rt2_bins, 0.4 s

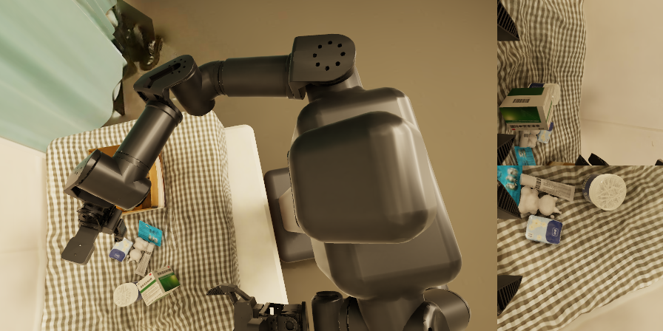R 613 -18 169, 39 29 -87, 87 -42 25, 61. L 366 229 177, 96 -15 -24, -15 -99 1, 94. Camera 208 31 953, -4 -22 -97, -99 17 0

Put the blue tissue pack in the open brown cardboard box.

0 132 147 95 145 136 104 86 128 128 128 128 128 128 0
